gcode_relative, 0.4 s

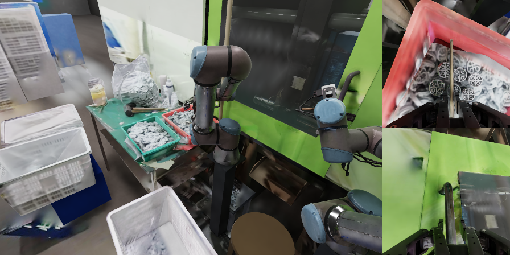R 192 -66 399, 90 16 -41, -17 99 0, 34. L 50 632 56, -4 9 -99, -93 -38 0, 16. Camera -730 -274 823, 52 65 -56, 78 -63 0

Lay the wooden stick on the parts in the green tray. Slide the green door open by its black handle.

T1 G91 G1 X0.5 Y0.0 Z-0.5 A0.0 B0.0 C0.0 S0.4
T2 G91 G1 X-0.1 Y0.1 Z-0.8 A-0.1 B-0.1 C0.0 S0.0
